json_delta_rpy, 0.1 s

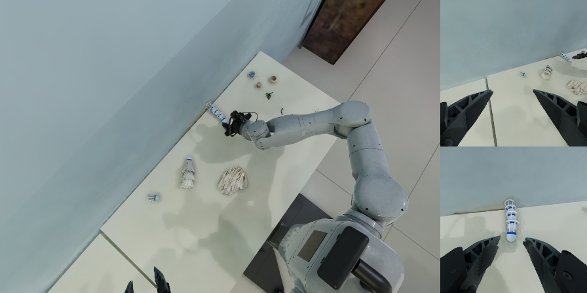R 545 -242 57, 70 -11 -70, -16 -99 0, 49. L 358 416 246, 75 -29 -59, -36 -93 1, 79. Camera 316 88 1045, 17 -20 -96, -76 -65 0

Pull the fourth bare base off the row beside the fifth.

{"right": {"position": {"x": 10.0, "y": -1.4, "z": -9.8}, "grip": 0.63}}
